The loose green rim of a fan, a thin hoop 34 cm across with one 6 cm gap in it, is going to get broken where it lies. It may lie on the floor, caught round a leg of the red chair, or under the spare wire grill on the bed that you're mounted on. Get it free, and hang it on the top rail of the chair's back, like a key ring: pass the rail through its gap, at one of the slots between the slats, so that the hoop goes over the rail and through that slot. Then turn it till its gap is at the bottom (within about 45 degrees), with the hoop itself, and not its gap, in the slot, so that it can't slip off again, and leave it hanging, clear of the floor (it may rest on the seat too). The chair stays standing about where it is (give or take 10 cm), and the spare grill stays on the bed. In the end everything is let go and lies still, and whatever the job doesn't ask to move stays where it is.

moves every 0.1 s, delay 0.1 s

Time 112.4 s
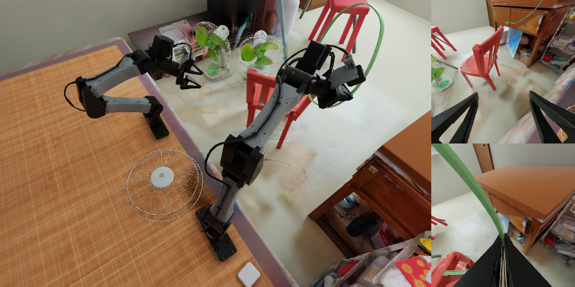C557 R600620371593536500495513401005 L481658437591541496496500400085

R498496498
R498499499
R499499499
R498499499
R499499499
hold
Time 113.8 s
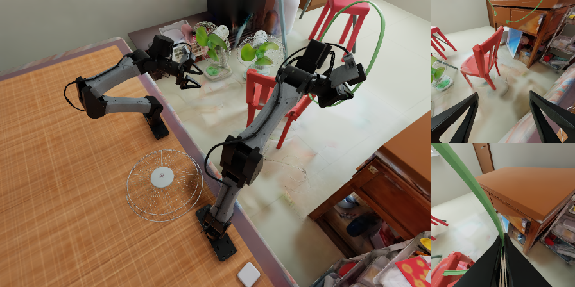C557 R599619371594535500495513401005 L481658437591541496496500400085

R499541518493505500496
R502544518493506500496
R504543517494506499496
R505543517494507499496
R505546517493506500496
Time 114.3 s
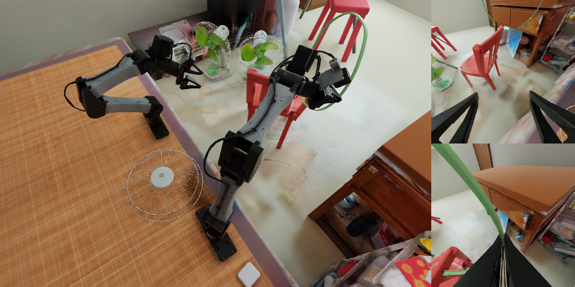C557 R596628376594535496493507401005 L481658437591541496496500400085

R504548518493506500496
R503550517493506500496
R501552515492507499496
R499555513490507499496
R497554509489507498496
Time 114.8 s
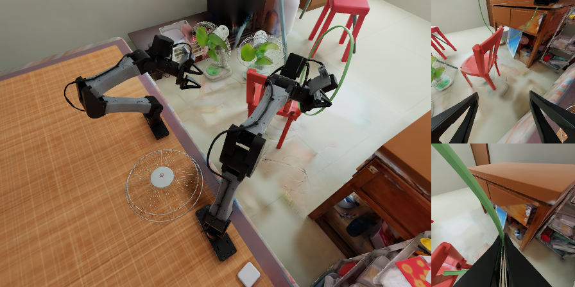C557 R595640382594534490489502401005 L481658437591541496496500400085

R496551505489507498496
R495546501490507498496
R495543499490506497496
R494544497489506497496
R493546496488506498496
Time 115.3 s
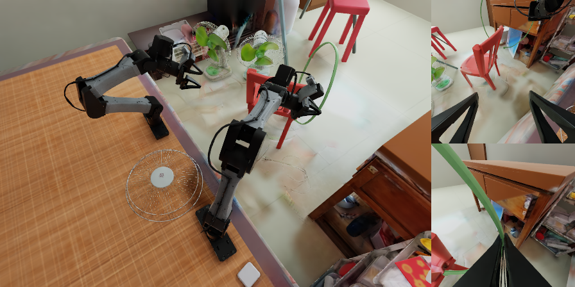C557 R592653383594531483485493401005 L481658437591541496496500400085

R492545497488505498496
R492545497488505498496
R493547496488505498496
R493547496488505498496
R493548496488504498496
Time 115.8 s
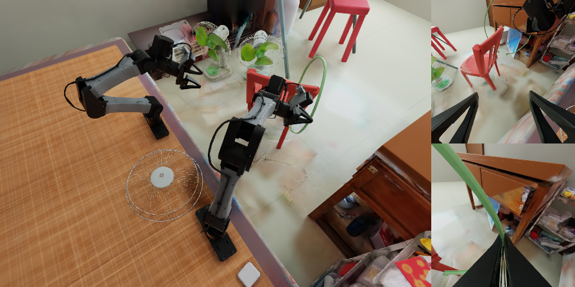C557 R588663382594528478482484403005 L481658437591541496496500400085

R493547495488504498496
R495538496490503498496
R496535496491503498496
R496533496491503498496
R496534495490503499496
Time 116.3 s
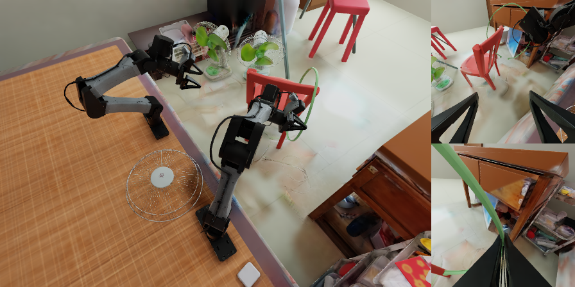C557 R586672382594524475480478404005 L481658437591541496496500400085

R497532495490503499496
R497531494491503499496
R497529494491502499496
R496529494491502499496
R496529494491502500496
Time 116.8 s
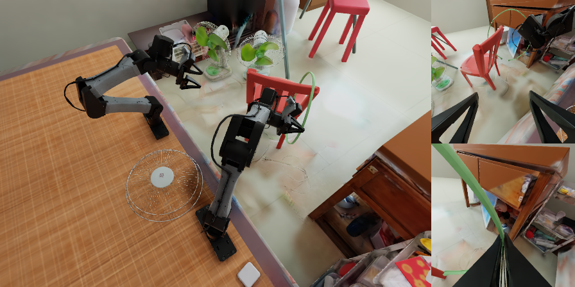C557 R585676382594523473479476405005 L481658437591541496496500400085

R497529494490502500496
R497528494490502500496
R497527494490502500496
R497524494491502500496
R497522494491502500496
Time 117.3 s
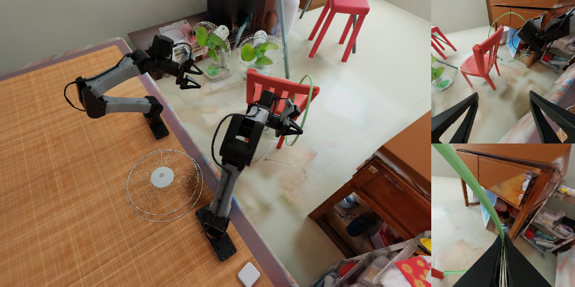C557 R585679381594522473479475406005 L481658437591541496496500400085

R498522494491502500496
R498522494492502500496
R498519495493502500496
R499511496495501500496
R499502498
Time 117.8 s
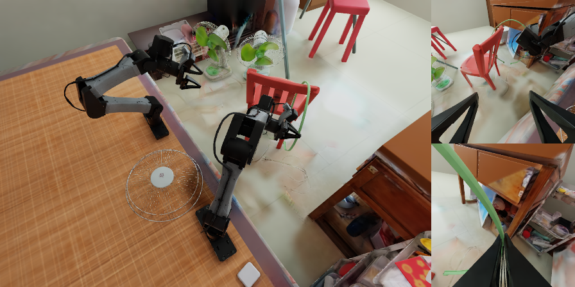C557 R584684380593520470478468408005 L481658437591541496496500400085

R500498499
R500498499
R500498499
hold
hold
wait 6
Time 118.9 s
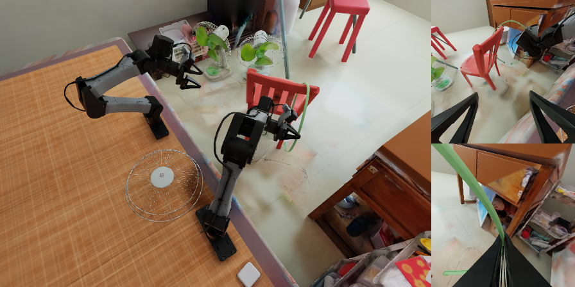C557 R584685380593519470477468408005 L481658437591541496496500400085

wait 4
R500499500500500500540
R500499500500500500540
R500499500501500500528
hold
hold
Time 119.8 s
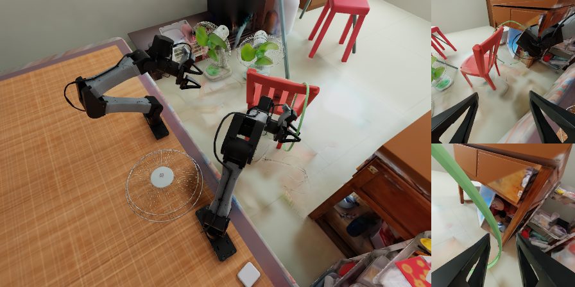C557 R584685380593519470477467409044 L481658437591541496496500400085

hold
hold
hold
hold
R493499504
R486498507501499500500
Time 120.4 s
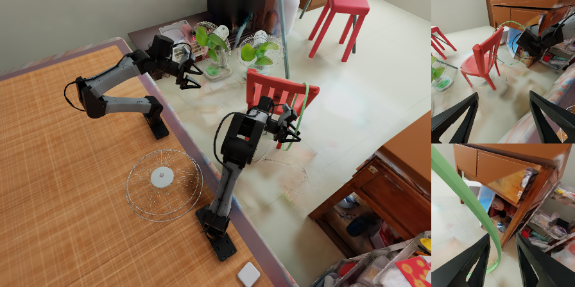C557 R584685380593519470477467408044 L481658437591541496496500400085

R477495511
R473494514
R474497511
R478505505497500500500
R482514500494500501500
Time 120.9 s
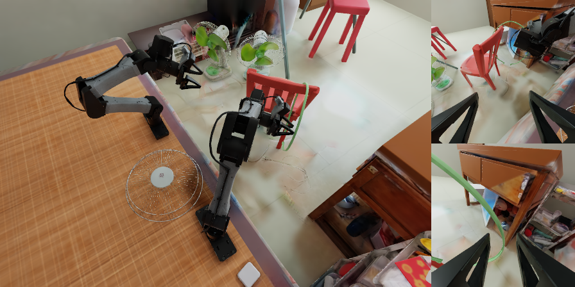C557 R575679385594521473479474406044 L481658437591541496496500400085

R486514499493500501500
R489511502495500500500
R490509504496500500500
R490509504496500500500
R490510505495500500500
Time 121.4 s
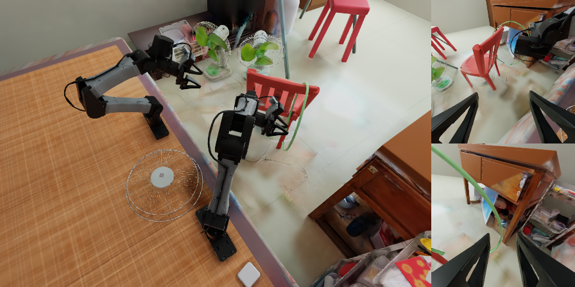C557 R570679385594521473479473406044 L481658437591541496496500400085

R491511504495500500500
R494512503494500500500
R496512502494500500500
R498511502495500500500
R499511503495500500500
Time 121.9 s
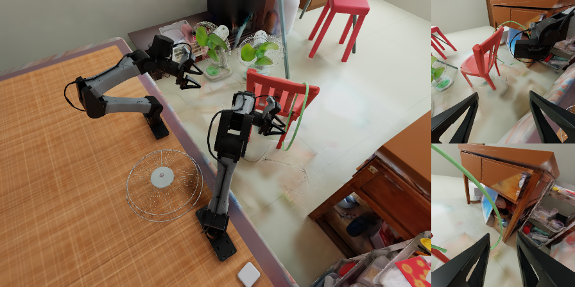C557 R568679385594521473479473406044 L481658437591541496496500400085

R499511504495499500500
R499511504495499500500
R499510503495499500500
R500506502496499500500
R500502501
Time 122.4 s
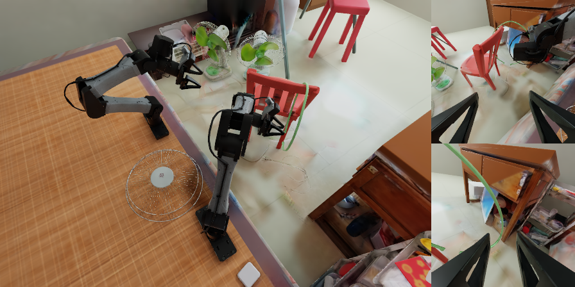C557 R567682386594521472479470407044 L481658437591541496496500400085

R501498501
R500498501
hold
hold
hold
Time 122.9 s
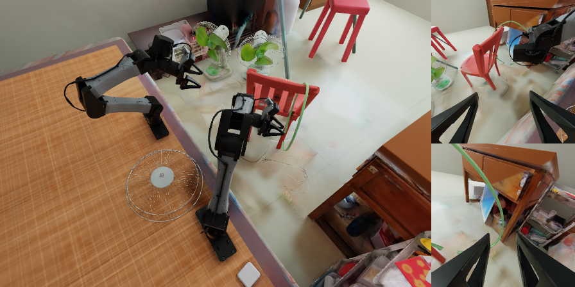C557 R567682386594520472480468407044 L481658437591541496496500400085

hold
hold
hold
hold
hold
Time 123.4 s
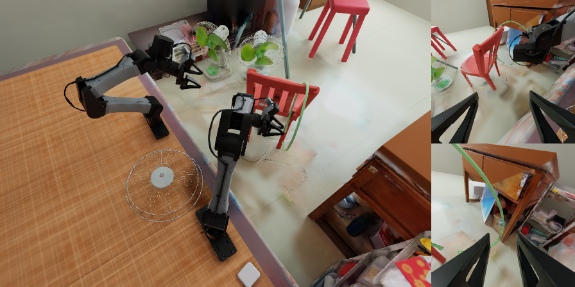C557 R567681386594520473480468407044 L481658437591541496496500400085

hold
hold
hold
hold
hold
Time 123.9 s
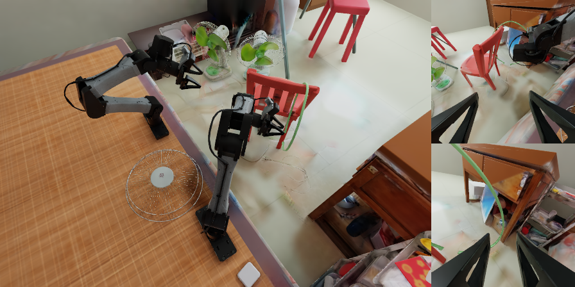C557 R567681386594520473480468407044 L481658437591541496496500400085

done
